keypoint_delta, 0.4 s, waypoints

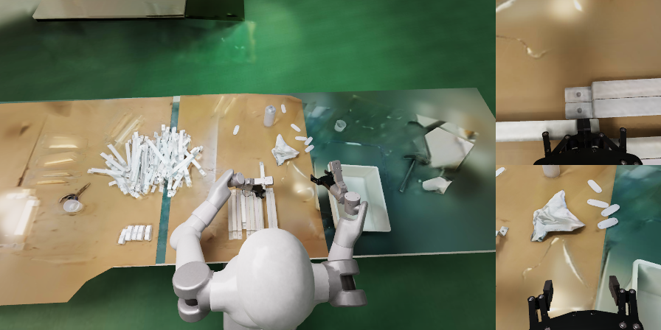R 365 1042 408, -24 62 75, 95 -1 32, 71. L 87 1198 369, 61 79 3, 5 0 -100, 0. Camera 1231, 0 91 41, 100 0 0

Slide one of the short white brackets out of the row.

L496473509502499503501499503
